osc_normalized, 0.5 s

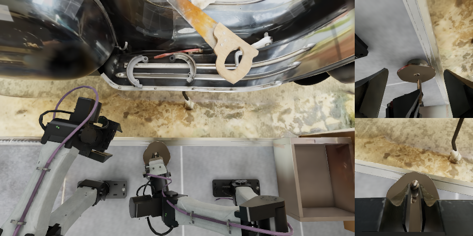R 138 55 109, 93 19 -32, 20 -98 1, 12. L 186 210 136, 0 0 -100, 94 -35 0, 87. Camera 146 -1 824, 19 -4 -98, -1 -100 4

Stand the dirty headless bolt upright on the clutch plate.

[-0.006, 0.001, -0.010, 0.003, -0.007, -0.003, 1.00, 0.000, 0.000, -0.002, 0.000, 0.000, 0.000, -1.00]
